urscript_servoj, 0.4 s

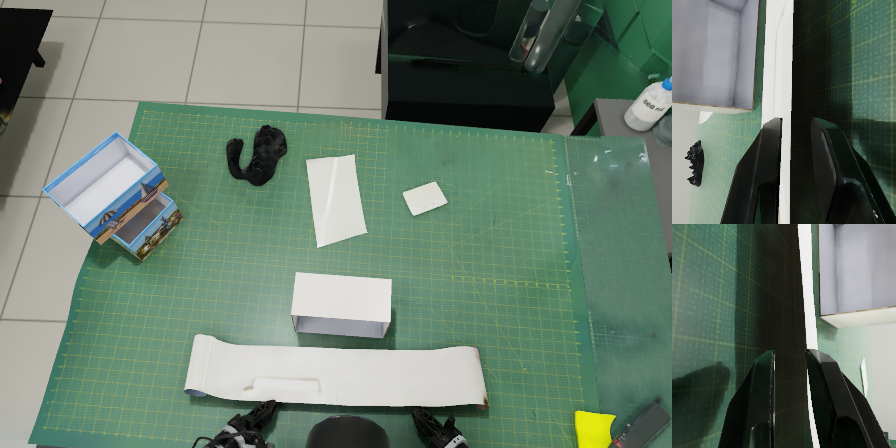R joints 21 -57 13 -17 -41 -25 -6, 174 -140 43, 65 64 -41, 53 1 85, 16. L joints 36 59 3 -18 37 -31 7, 163 162 43, 69 -59 -42, -53 -2 -85, 15. Camera 52 38 1151, 44 2 -90, 8 -100 2
servoj([0.3682, -0.9969, 0.2280, -0.3034, -0.7239, -0.4326, -0.1124]) # right
rq_move(207) # right
servoj([0.6330, 1.0376, 0.0461, -0.3167, 0.6484, -0.5441, 0.1251]) # left
rq_move(207) # left

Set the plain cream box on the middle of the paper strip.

servoj([0.3728, -0.9947, 0.2308, -0.3159, -0.7277, -0.4319, -0.1120]) # right
rq_move(126) # right
servoj([0.6346, 1.0341, 0.0419, -0.3262, 0.6500, -0.5443, 0.1231]) # left
rq_move(128) # left
